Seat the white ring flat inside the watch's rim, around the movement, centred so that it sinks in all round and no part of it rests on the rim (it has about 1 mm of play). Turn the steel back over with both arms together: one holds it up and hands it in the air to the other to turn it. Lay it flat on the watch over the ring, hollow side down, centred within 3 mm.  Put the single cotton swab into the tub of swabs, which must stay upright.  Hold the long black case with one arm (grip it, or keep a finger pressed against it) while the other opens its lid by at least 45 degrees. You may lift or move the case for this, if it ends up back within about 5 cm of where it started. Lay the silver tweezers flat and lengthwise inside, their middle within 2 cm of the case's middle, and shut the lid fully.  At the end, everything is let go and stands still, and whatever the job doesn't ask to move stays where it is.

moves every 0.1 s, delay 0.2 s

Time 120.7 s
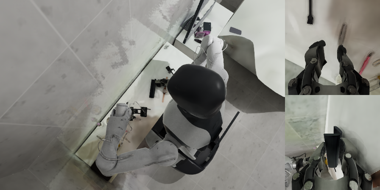C577 R521839352406533513533594499031e607761392 L480833287527596502490505401025e453732218

L496506494497504501500e500483516
L497508495498502501500
L498508496
L499508497
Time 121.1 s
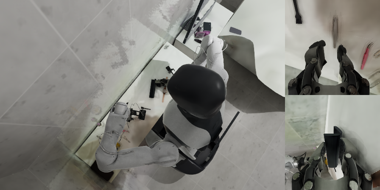C577 R521839352406533513533594499031e607761392 L478835284526597496480501402025e453727224

L500509496499501500500e501488516
L501509496e502484519
L497507495
L498505496
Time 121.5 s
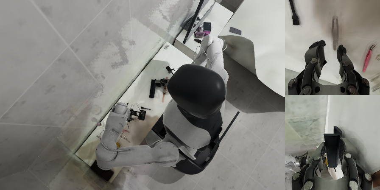C577 R521839352406533513533594499031e607761392 L478838284526597496479501402025e453725227

L500502497e501493508
L501502498e501493508
L499501497
L500501497
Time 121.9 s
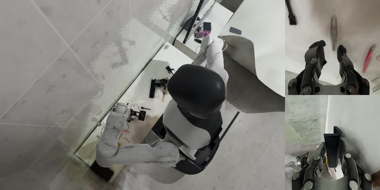C577 R521839352406533513533594499031e607761392 L478839284525597495479501402025e453722230

L500501498
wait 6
L502502499
L503503498
L505504497e502494510
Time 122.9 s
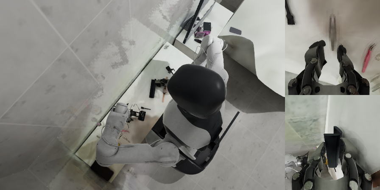C577 R521839352406533513533594499031e607761392 L478839283525597495479501402025e453721231

L504503498e503491513
L502503497
L503503498
L505504498499499500500
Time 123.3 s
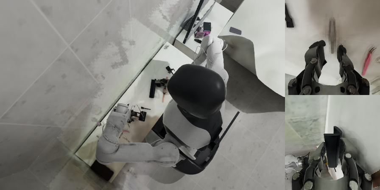C577 R521839352406533513533594499031e607761392 L479841283525597495479501402025e454720234

L504503498e502495509
L504503498e502494511
L502504498
L503505498
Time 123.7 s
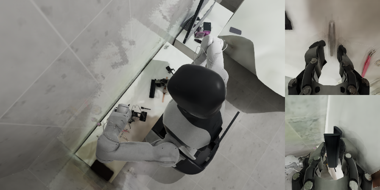C577 R521839352406533513533594499031e607761392 L480842282526597495481500402025e454720235

L503506498
L503506498
L501507499
L500506500e501500508
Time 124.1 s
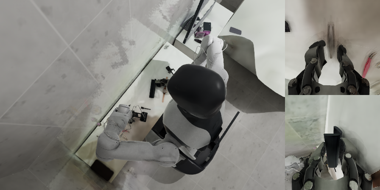C577 R521839352406533513533594499031e607761392 L481844281525597495480500402025e454720237

L500504500e502498508
L500502500
L499502501
L499503500
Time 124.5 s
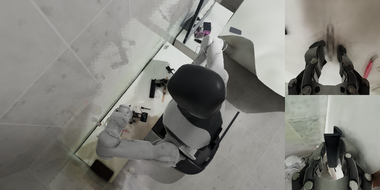C577 R521839352406533513533594499031e607761392 L482846281526597495480500402025e454720239

L500503500
L500500500
hold
L500499500
L500498500
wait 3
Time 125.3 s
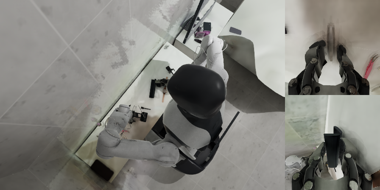C577 R521839352406533513533594499031e607761392 L481846282525597495480500402024e454720239

hold
L500500500500500500475
L500501500500500500475
L500501500500500500487
L500501500500500500493
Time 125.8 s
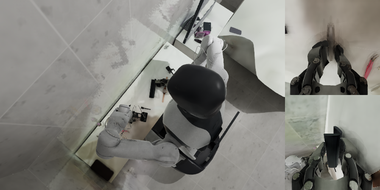C577 R521839352406533513533594499031e607761392 L481846282525597495480500402007e454720239

L500501500500500500493
L500501500500500500493
L500490500
L500480500
L503474508500494499493
L506474515499489499493
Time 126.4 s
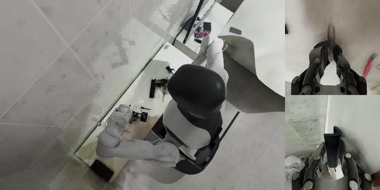C577 R521839352406533513533594499031e607761392 L482842281525597494480499402007e455718239

L508480522498486498493
L509486525498484498493e505492516
L509491527497483498493e506492521
L508492526496484499493
